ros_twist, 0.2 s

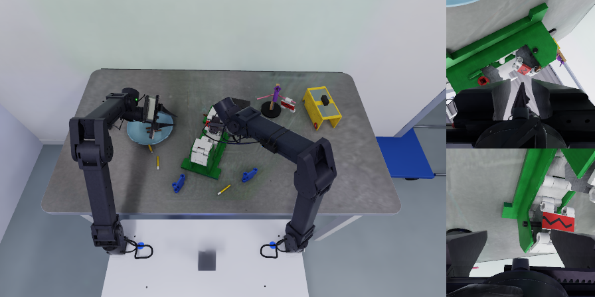R 395 -86 153, 55 3 -83, 8 99 10, 83. L 444 134 137, 5 -93 -37, 83 -16 53, 27. Camera -166 -34 928, 52 -2 -85, -1 -100 2

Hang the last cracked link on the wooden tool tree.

right_twist: {linear: {x: -0.041, y: 0.109, z: 0.014}, angular: {x: -0.04, y: 0.27, z: -0.35}}
right_gripper: {position: 0.083}
left_twist: {linear: {x: -0.018, y: -0.107, z: 0.036}, angular: {x: -0.26, y: -0.39, z: -0.37}}
left_gripper: {position: 0.028}
